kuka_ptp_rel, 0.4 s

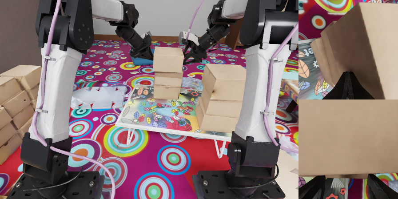R joints -5 117 107 -60 -38 -89, 469 -168 394, 32 58 -74, 94 -9 33, 47. L joints -18 124 114 -47 32 -12, 483 -18 391, 27 -65 -71, -35 -76 55, 0. Camera -183 11 623, 82 -3 -57, -2 -100 2

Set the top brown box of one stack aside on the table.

R: PTP_REL {A1 1.33, A2 0.21, A3 1.00, A4 -0.93, A5 -2.18, A6 0.13}
R: GRIP(46.1)
L: PTP_REL {A1 -1.34, A2 0.11, A3 0.48, A4 0.12, A5 2.30, A6 -0.38}
